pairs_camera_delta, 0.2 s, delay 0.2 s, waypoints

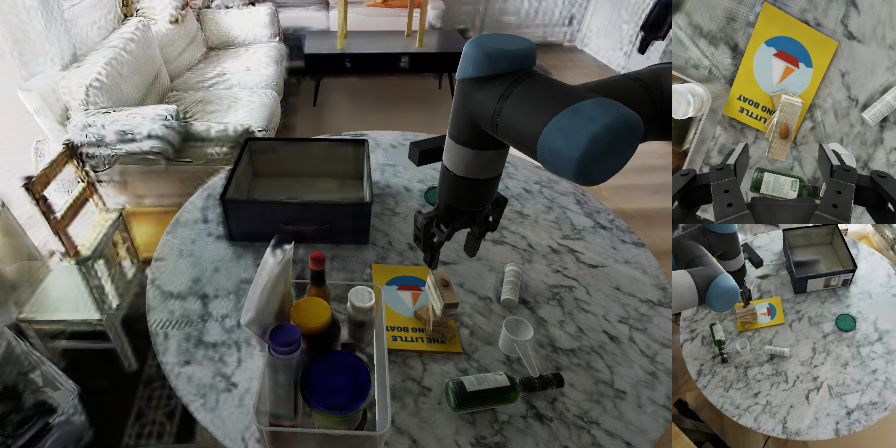R 171 44 638, 0 78 63, 92 -25 30, 60. Camera 613, 0 -78 -63

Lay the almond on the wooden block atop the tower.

done
